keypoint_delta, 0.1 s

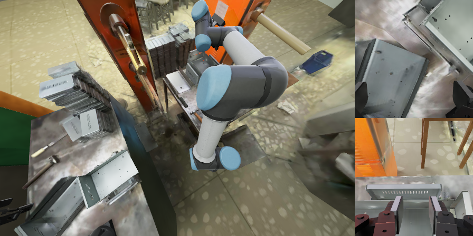R 267 467 731, 57 76 30, 47 -1 -88, 28. L -595 466 -166, 1 100 1, 99 -1 -16, 85. Camera 792, 0 93 37, 100 0 0

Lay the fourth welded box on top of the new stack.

R548486423498501503502501495 L500500500504500499496500501
